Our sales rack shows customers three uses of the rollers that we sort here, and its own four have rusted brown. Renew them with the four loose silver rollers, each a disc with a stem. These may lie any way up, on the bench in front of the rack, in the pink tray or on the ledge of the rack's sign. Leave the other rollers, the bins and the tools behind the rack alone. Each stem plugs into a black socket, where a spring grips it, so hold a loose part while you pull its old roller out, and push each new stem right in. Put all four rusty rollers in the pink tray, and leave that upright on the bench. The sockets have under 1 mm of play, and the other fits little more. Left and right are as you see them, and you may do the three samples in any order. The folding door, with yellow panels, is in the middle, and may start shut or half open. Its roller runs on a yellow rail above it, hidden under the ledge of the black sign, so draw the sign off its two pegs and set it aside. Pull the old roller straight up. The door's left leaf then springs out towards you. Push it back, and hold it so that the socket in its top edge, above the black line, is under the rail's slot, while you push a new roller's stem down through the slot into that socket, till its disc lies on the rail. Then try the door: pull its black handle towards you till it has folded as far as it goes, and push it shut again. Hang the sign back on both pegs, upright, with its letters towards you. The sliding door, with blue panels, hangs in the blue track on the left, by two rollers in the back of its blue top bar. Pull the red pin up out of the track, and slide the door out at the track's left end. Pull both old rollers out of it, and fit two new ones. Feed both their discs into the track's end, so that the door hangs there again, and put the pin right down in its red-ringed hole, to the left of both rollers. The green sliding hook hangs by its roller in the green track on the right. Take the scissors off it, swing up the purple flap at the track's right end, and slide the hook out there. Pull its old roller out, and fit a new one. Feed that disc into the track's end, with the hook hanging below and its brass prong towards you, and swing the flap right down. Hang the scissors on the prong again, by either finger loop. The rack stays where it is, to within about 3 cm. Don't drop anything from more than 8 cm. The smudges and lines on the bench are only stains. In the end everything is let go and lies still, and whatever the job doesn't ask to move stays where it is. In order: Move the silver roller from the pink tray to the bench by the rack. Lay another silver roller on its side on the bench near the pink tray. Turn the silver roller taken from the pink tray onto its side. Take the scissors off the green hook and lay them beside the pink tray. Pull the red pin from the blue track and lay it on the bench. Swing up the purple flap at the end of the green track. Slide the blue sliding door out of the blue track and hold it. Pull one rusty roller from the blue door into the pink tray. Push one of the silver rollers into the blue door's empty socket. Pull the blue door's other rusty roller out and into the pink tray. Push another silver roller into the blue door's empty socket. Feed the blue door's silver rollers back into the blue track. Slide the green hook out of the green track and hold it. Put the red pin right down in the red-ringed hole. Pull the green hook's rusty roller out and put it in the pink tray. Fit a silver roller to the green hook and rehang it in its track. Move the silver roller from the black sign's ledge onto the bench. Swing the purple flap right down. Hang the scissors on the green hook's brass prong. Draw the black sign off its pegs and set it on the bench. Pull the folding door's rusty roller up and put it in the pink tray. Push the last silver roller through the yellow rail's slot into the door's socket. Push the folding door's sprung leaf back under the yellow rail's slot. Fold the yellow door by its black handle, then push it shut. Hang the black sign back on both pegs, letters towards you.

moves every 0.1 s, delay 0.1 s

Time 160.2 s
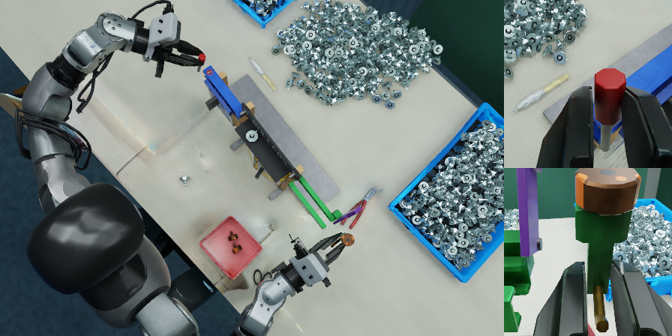C581 R548705247581504558558501419011e485708182 L479695336589544488491493401014e407682310

R493536497491498511490 L505482498505503487490
R494537497491498511490 L507485496504504485490
R493537497491498512490 L507487494503504483490
R494538497491499512490 L507488496503503486490
R494538497491499512490 L505488499503501491490
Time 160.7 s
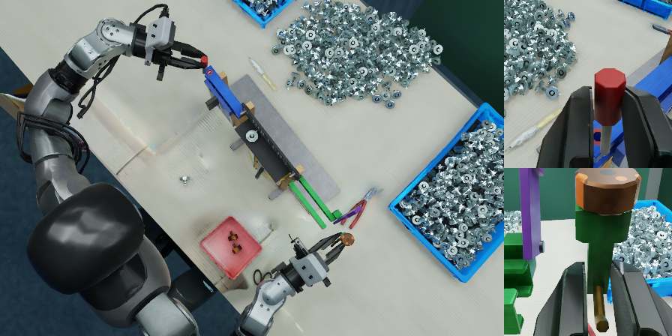C581 R548705248581504559559502419011e485708182 L481693334595528484484497401014e405686309

R494538497490499512490 L504488501503500495490
R493538497490498512490 L502490501502499497490
R493538497490498512490 L501491501502500497490
R493537498491498511490 L501491500502500497490
R493537497491498511490 L501491500502500497490
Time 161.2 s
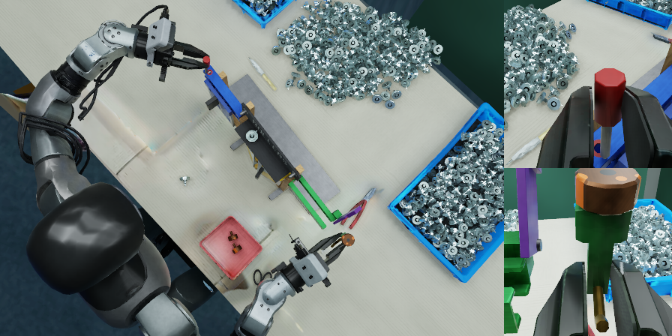C581 R548705247581504558558501419011e485708182 L482693334595526484484499401013e405688309

R493537497491498512490 L501491501502500497490
R493537497491498512490 L501490500502500497490
R493538497491498512490 L501491500502500497490
R493537497491498512490 L501490500502500497490
R493538497490498512490 L501490500502500497490
R493538497491498512490 L501490500501500497490
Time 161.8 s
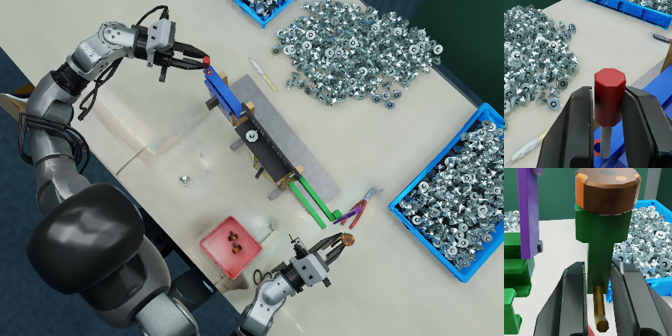C581 R548705248581504558558501419011e485708182 L481693334595526484484499401013e405688308

R494537497490498512490 L501490500501500497490
R494537497491498512490 L501490500502500497490
R493538497491499512490 L501491501502500497490
R493537497491499511490 L501491501
R493537497491498511490 L501491501
R493537497491498511490 L501491501
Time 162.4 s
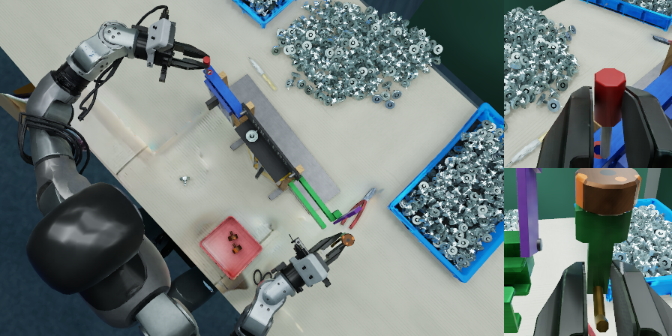C581 R548705247581504558558502419011e485708181 L482693334596525484484499401013e405688308

R493537497491498511490 L501491501
R493538497490498512490 L500492501
R493538497490498512490 L500493501
R493538497490498512490 L501493500
R493538497491498512490 L501494501
R493538497491498512490 L500494501
R493538497491498512490 L500494501
R494538497491499512490 L500494501
R494538497491499512490 L500494501
R495531498492499510490 L500494501
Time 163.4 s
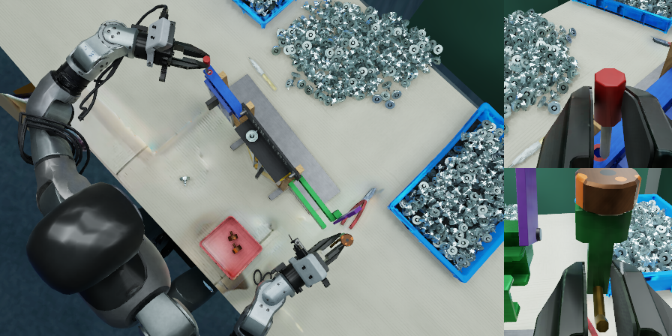C581 R548707247581506559559501419011e485708181 L482692334596524484484499401013e405688308

R495527498493499509490 L500494501
R495526498493499508490 L500494501
R495525498494499508490 L500495500
R495525498494499508490 L500495500
R495525498494499508490 L500496500
R495524498494499508490 L500496500
R495525498494499508490 L500496500
R495525498494499508490 L500496500
R495524498494499507490 L500496500
R495525498494499508490 L501496500
R495525498494499508490 L500497500
R495525498494499508490 L500498500
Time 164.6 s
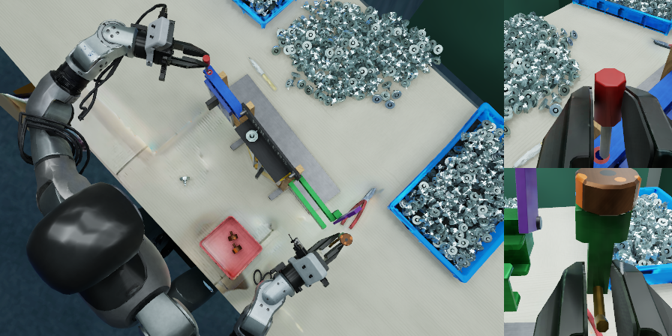C581 R548708247581508559559501419011e485708181 L482691334596523485484500401013e405688308

R495524498494499508490 L500498500
R495525498494499508490
R495525498493499508490
R495524498494499507490
R495524498494499507490
R495524498494498507490
R495524498493498508490
R496524498493499508490
R496525498494499508490
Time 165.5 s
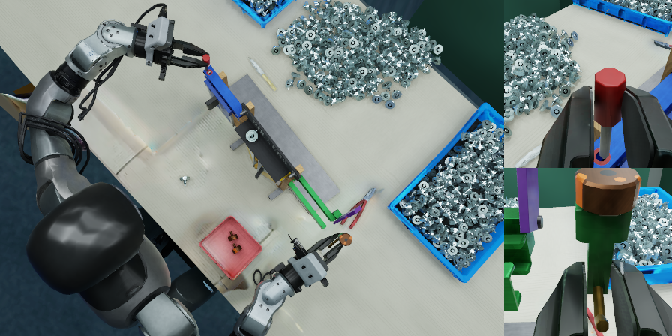C581 R547709247580509559559501419011e485708181 L482691334596523485484500401013e405688308

R496523498494499507490
R496523498494499507490
R496523498494499507490
R496523498494499507490
R496523498494499507490
R496523498494499507490
R496523498494499507490 L500502500499500495490
R496520498495499506490 L500503500499500490490
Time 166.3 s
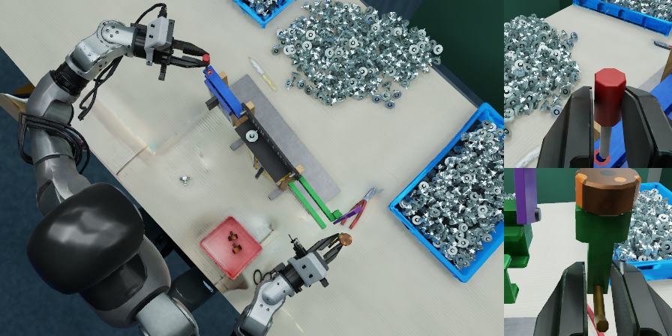C581 R547711247580512559559501419011e485707181 L482691334596522485484501401013e405688308

R497513499497500504490 L501502500499500491490
R498507499 L501498500500500495490
R499505499
R499503500
R499503500
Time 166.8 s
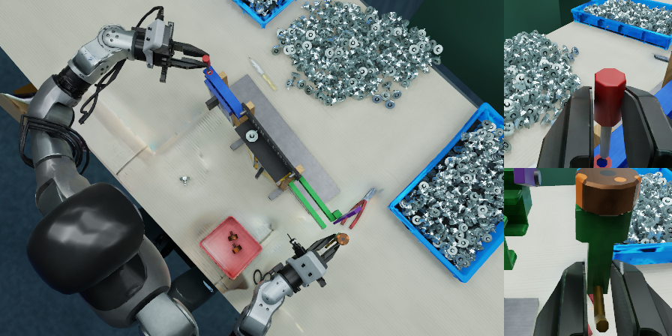C581 R546714247579516559559501420011e484708181 L482691334598515485484501401013e404691308

R499503499
R499503500
R499503500
R499503500
R499503500
R499503500
R499503500
R499502500
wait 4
L501502500500499501490
L501505500
L501506499
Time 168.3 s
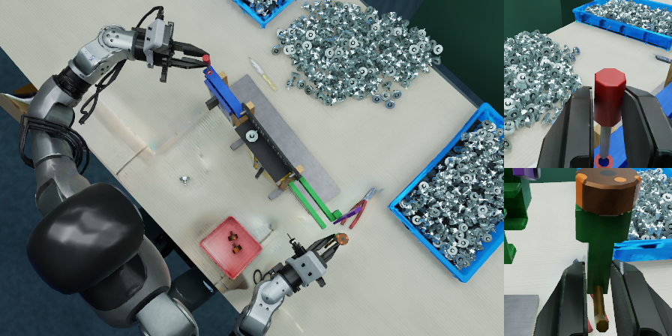C581 R546714247579516559559501420011e484708181 L482692334598515486486501401013e404691308

L500506499
L500505499
L500506499
L500508499
L500508500
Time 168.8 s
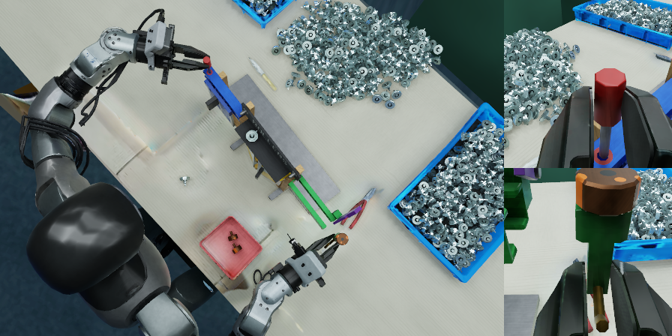C581 R546714247579517559559501420011e484708181 L482694334598514486486500401013e404692307

L500509500
L500509499
L500510499
L500509499
L501509500
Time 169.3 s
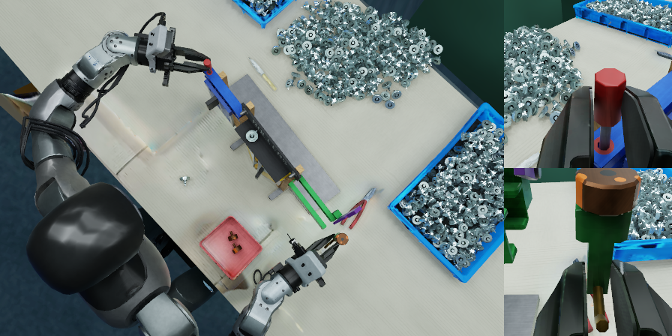C581 R546714247579517559559501420011e484708181 L482697334598514486486500401013e404693307

L500508500
L500509499
L500508499
L500509499
L500509499
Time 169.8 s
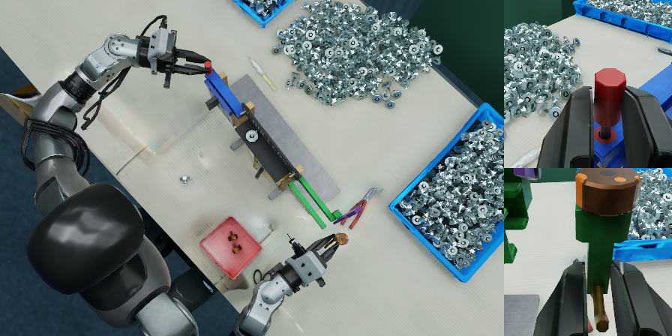C581 R546714247579517559559501420011e484708181 L482699334598514486486500401013e404695306

L500510499
L500509499
L500509499
L500508499
L500507499
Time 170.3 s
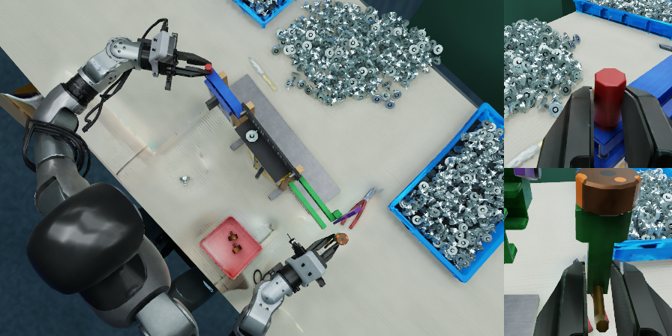C581 R546714247579517559559501420011e484708181 L482702334598514486486500401013e404696306

L500504499
L500504499
L500504499
L500504499
L500504499
L500504499
L500504499
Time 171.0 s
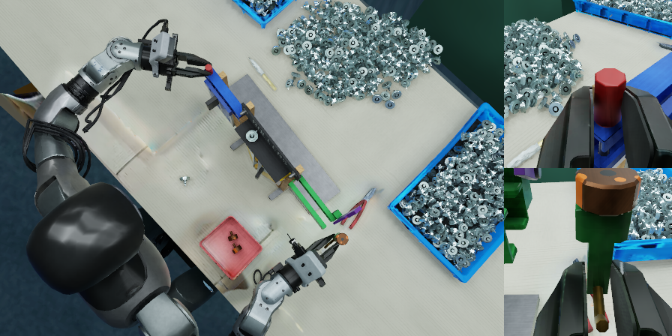C581 R546714247579517559559501420011e484708181 L482702334598514486486501401013e404696306

L500503499
L500503499
L500503499
L500503499
L500503499
L500503499
R487503496500492500490 L500503499500501502520
R474507493499485500490 L500503499500501502520
R465503499500481499490 L500501500500500501514
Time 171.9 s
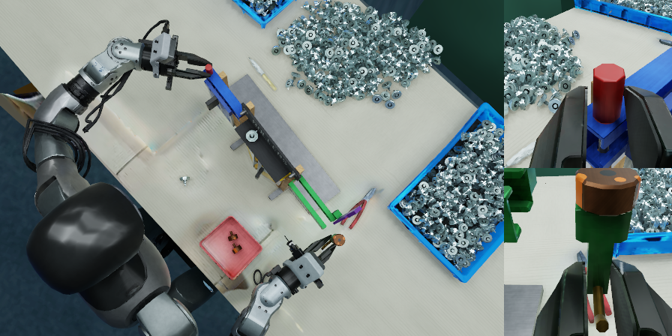C581 R542718245574521564565501424011e482706178 L482705333597517485484500401030e404696306

R463498508500480498490 L500495502
R462500515500480498490 L500494502
R461503519499481499490 L500494501
R470503516499486500490 L500494501
R470505517499486500490 L489493503
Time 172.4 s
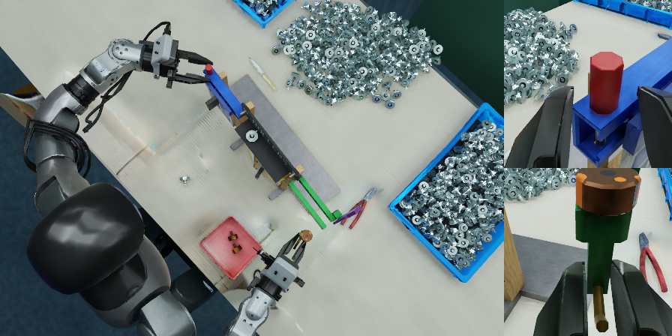C581 R528719249556520580582500443011e476702173 L482705333597517485485500401031e404696306

R467506519499485501490 L478491504
R469506518498487501490 L477489504
R470506518499487501490 L485484487501506497506
R468508519498486501490 L489483472500511498506
R468509519498486501490 L490485463500513499500
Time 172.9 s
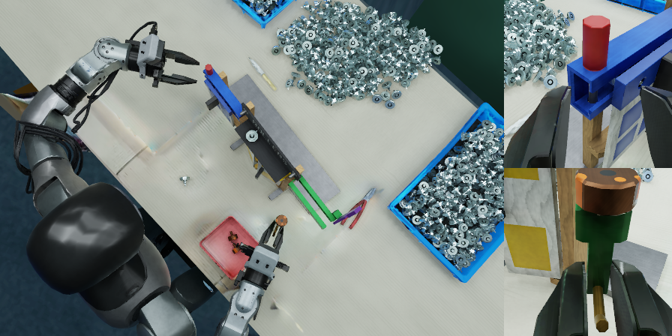C581 R516721256540522589591500460011e477702174 L474706332596521482482499402036e399694304

R469508518498487501490 L500487461500513499500
R470509515498488501490 L508489460501512500500
R470509515499487501490 L513492460502512501500
R479506510499491501490 L508495473501508501500e500501500
R483506507499493501490 L510499474501507501500e503504501
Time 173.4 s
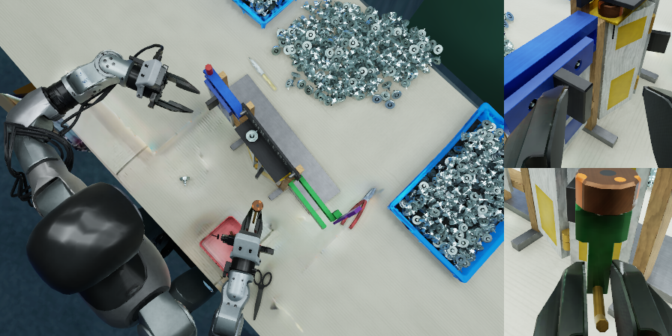C581 R503723264521524595598499478010e480704176 L475704314590525463463498407037e395691303

R483507506499493501490 L513501471502507502500
R480506508500491501490 L516502464503509503500
R486505506500494501490 L510503474501507503500
R488504504500495501490 L510505474501507503500
R488503504500495501490 L513506471501507504500
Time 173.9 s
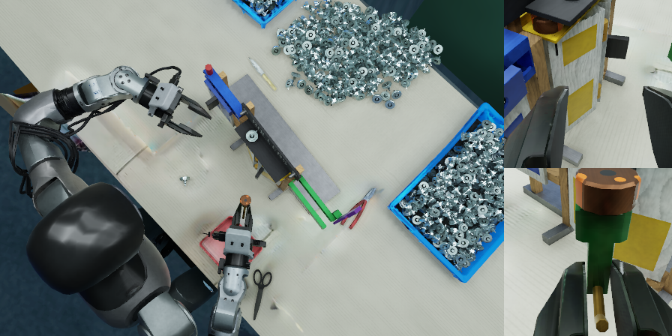C581 R498726266513525596599500486011e481705177 L480706302584530455453498412037e399693304

R487503505500495501490 L516507463502509504500
R490502504500496501490 L510506475501506503500
R492503503500497501490 L509508475501507504500
R493503502 L511508471502508504500
R493503502500497501490 L513508466502509505500
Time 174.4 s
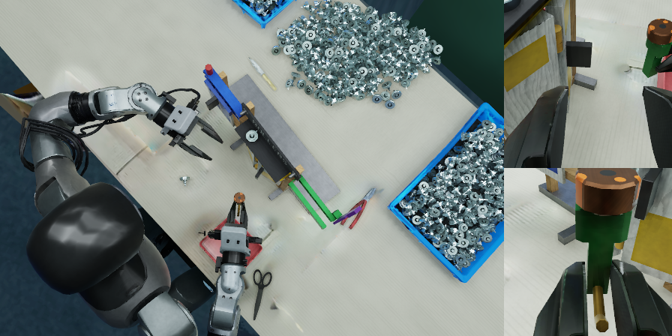C581 R495726267509525596600500491011e481706178 L485708290577535447444497417037e404695306

R493502502 L508508475502506504500
R495501502 L505508480501505504500
R496500502 L504507481501505503500
R496500502 L504504481501506502500
R496501501 L503503485502505501500
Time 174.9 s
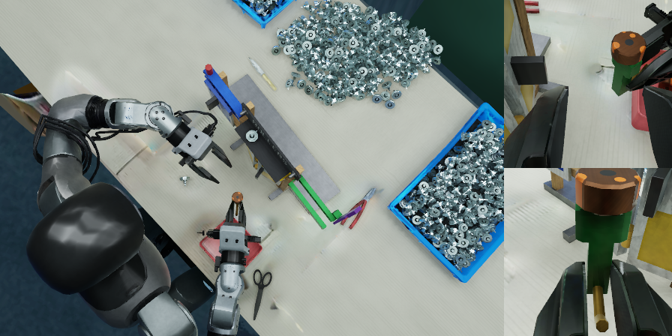C581 R494727268507526596600500492011e481706178 L489712279569541440436494423037e412697308

R496501501 L503502488501504501500
R497500501 L503501490501503501500e509506499
R497501501 L503500492
R497501501 L503499494501502499500
R497501501 L502498495
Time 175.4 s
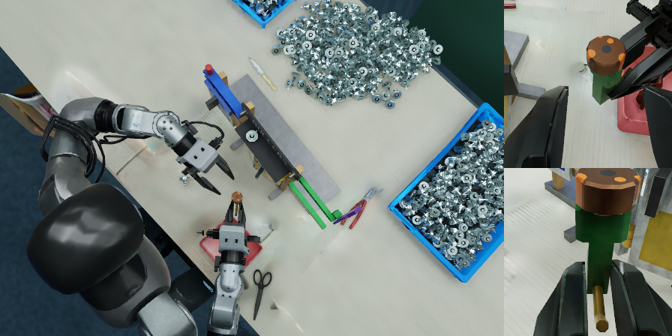C581 R494727268507526596600500492011e481706178 L489715273564544437432493427037e416699307

R496500501 L502498494501502499500
R496500501 L503498493
R497500501 L503498495
R498499501 L502497497
R498499501 L501496499
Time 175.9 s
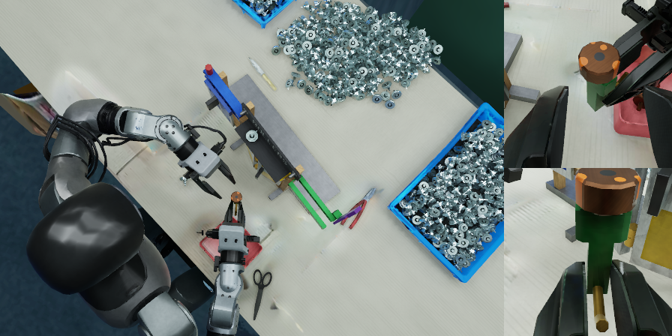C581 R493727268507526596600501493011e481706178 L490715271562545436431493428037e417700307

R498500501 L501496499
R498499501 L501495499
R498499501 L502495499
R498500501 L501496499
R498500501 L501496499
R498500501 L502495499
R498500501 L502495500
R498500501 L502496499
L502496500
L502496500
L501496500
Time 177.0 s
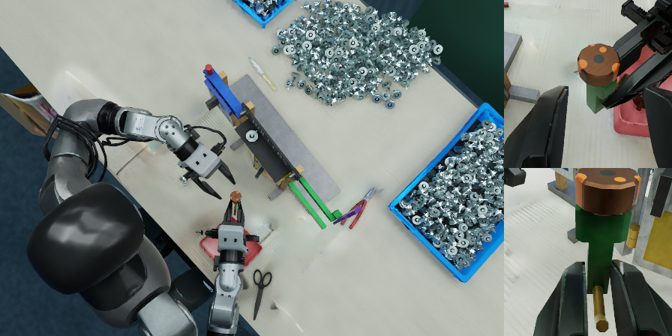C581 R493727268507526596600501493011e481706178 L490715271562546436431494428037e418700307

L502496500
L502495500
L502496500
L502496500
L502496500
L502496500
L502495500
L501496500
L501497500
L501497500
L501497500
L501497500
L505499498500501501500
L509501496
L507503496
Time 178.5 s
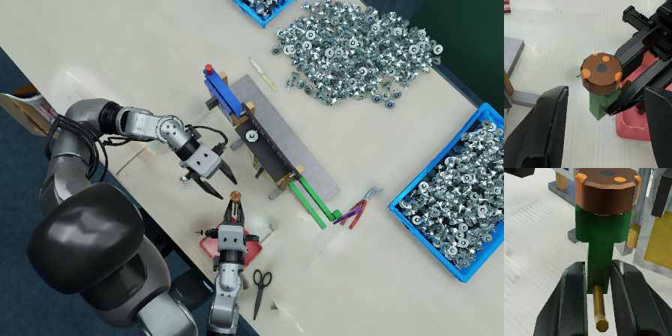C581 R493727268506526596600501493011e481706178 L491714270562545435430494429037e419700307

L505505498
L505503498
L506502496
L505502497
L505503497
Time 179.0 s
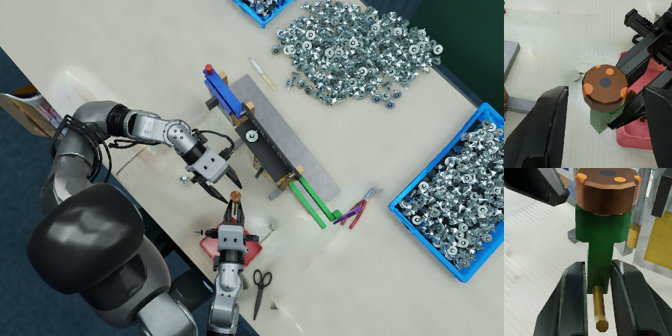C581 R493727268506526596600501493011e481706178 L493716269561546436430493429037e422701307

L505503497
L504501497
L502500499
hold
L501499500500500500463
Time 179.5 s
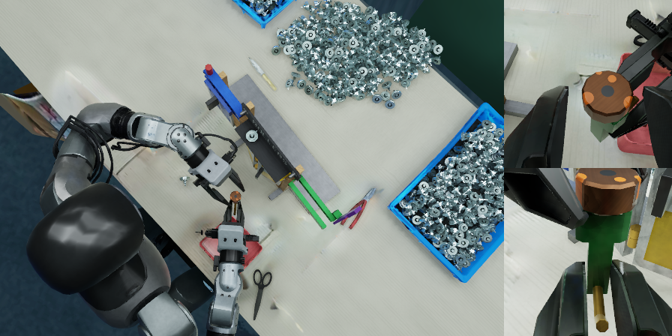C581 R493727268506526596600501493011e481706178 L494717268561546436430493429037e423702306

L501499500500500500463
L501499500500500500478
L501499499500500500478
L500499499500500500478
hold
hold
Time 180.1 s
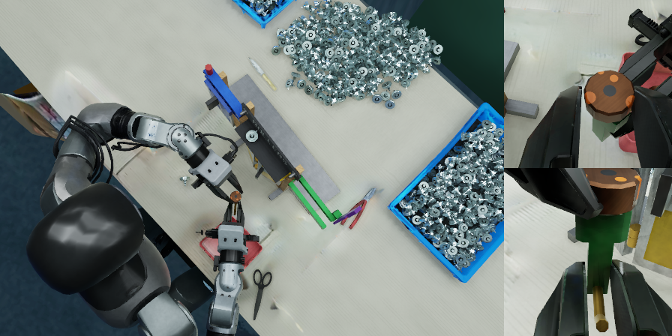C581 R493727268507526596600501493010e481706178 L495717268562546436431493428023e424702306

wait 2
R500501500 L500493500
R500503500 L501488501
R500506499 L501483501
R500510498 L501481501
R514511493 L501485500
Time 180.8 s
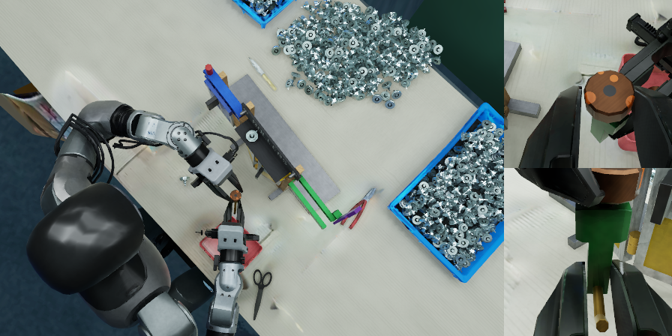C581 R493727268506524597600501493011e481707178 L495714268561547437431493428023e425700307

R528508490 L499494500
R535506489 L499497500
R538502489 L500497500
R541499489 L500498500
R535498490 L500498500
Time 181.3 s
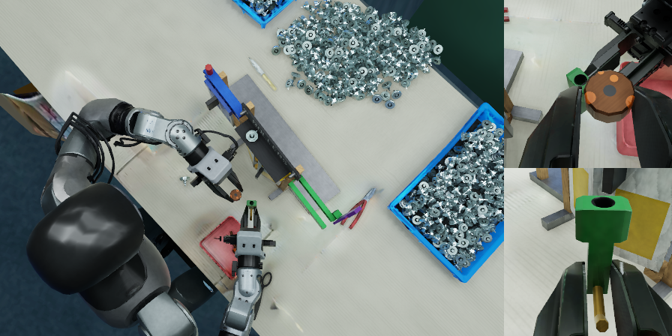C581 R503730265505526597600501495011e484705178 L495712268561547436431493428023e425699308

R533498490 L500498500
R532498488 L500498500
R531497489 L493502487503502504490
R526497491 L486507474507504508490
R519497493 L483509471508505510490
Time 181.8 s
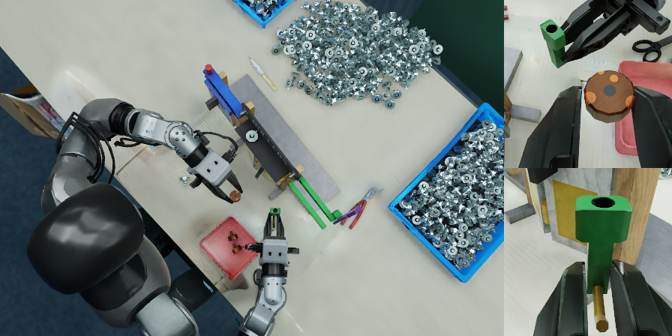C581 R516730261505526597600501495011e488703179 L494712265559551438430494429023e428699307

R516497494 L486519471510505511490
R515497495 L490526472512504511490
R513497496 L492525476511503510490
R511497496 L494530481512503509490
R509497497 L497534482512504509490
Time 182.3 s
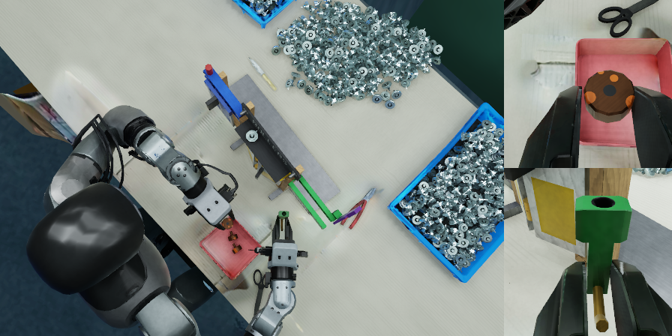C581 R519730259505526596600502495011e489703180 L490721253548567444426496432023e439700303

R509496497 L499534482512504508490
R508496498 L500536485512505507490
R508496498 L500536488511505505490e514498491
R507497498 L501533491510505504490e511496493
R507497498 L501526490507505503490
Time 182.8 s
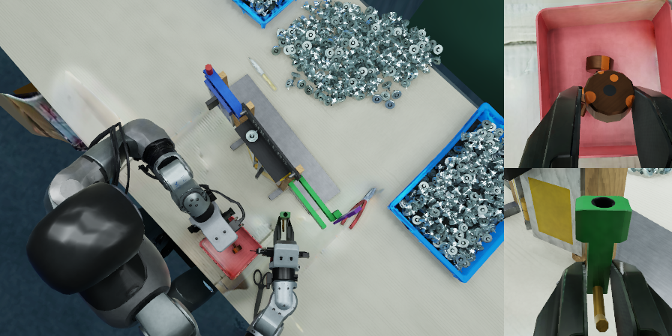C581 R520730259505526596600502495011e489703180 L489735245536580452421499439023e447701297

R507497498 L502518493504503502490
R507497498 L502515498
R507497498 L502513500
R507497499 L501513499
R507497499 L501509500
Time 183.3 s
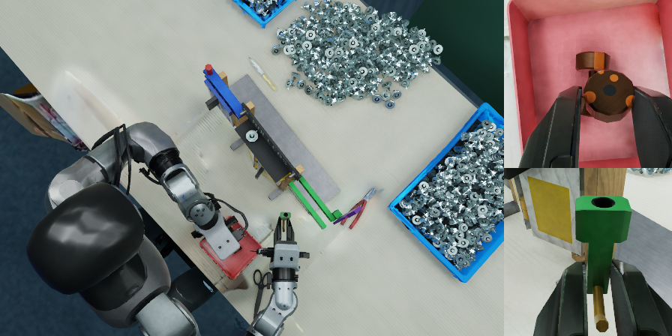C581 R520730259505526596600502494011e489703180 L489741243533582453419499441023e448702296

R505497499 L502507500
R504498499 L502507500
R504498499 L501508500
R504498499 L501508500
R504498499 L501508500
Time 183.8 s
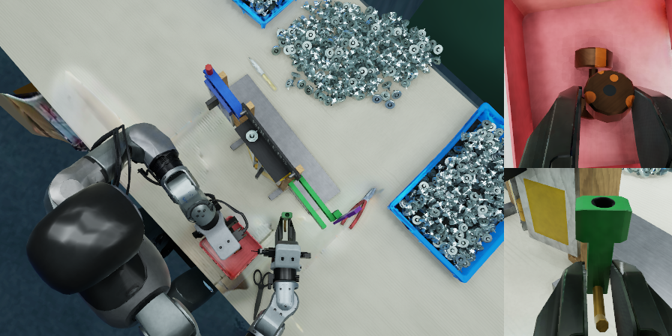C581 R521730259505526597600501494011e489703180 L489744243533582453419499441023e448703296

R504498499 L501507500
R503499499 L501505500
L501503500
L501501500500500499514
L501501500500500499510
